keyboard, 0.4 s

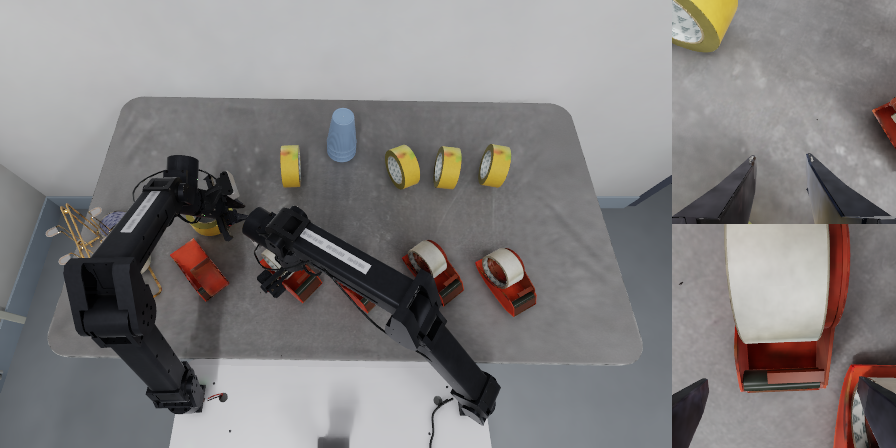R -77 815 261, 0 100 2, 71 -1 71, 86. L -216 820 413, 54 80 26, 38 4 -92, 28. Camera 907, 1 91 42, 100 -1 0

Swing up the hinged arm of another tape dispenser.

L> d18 f1 s7 k1 e16 j1 x1
